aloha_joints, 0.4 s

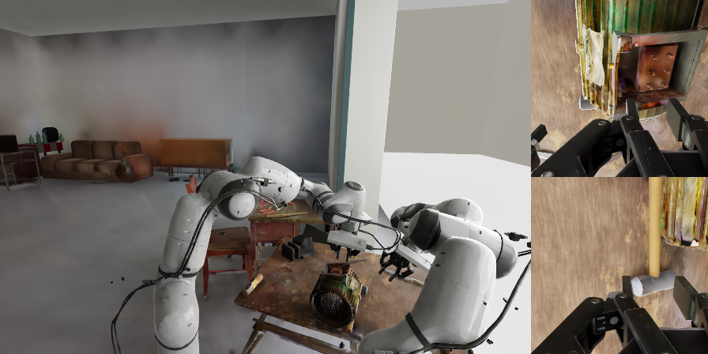R joints -23 40 27 -86 13 118 -10, 694 -228 166, -5 48 -88, 1 88 48, 45. L joints -44 14 7 -104 17 127 -48, 562 -60 280, 29 11 -95, -3 99 11, 34. Camera -499 -203 840, 89 41 -22, 42 -91 0
[-0.767, 0.252, 0.127, -1.814, 0.291, 2.212, -0.836, 0.38, -0.409, 0.692, 0.465, -1.507, 0.232, 2.061, -0.170, 0.50]

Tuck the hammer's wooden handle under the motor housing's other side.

[-0.700, 0.131, 0.159, -2.007, 0.288, 2.315, -0.723, 0.38, -0.423, 0.680, 0.468, -1.507, 0.232, 2.029, -0.200, 0.50]
